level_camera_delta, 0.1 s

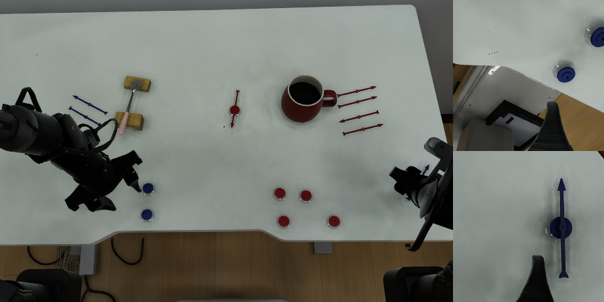R 381 788 216, 27 89 37, 80 0 -59, 51. L -200 751 194, 24 96 -12, 80 -13 58, 51. Camera 855, -1 94 35, 100 1 0

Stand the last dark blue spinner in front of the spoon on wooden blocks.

R503499504501500499501 L500498496498499500501
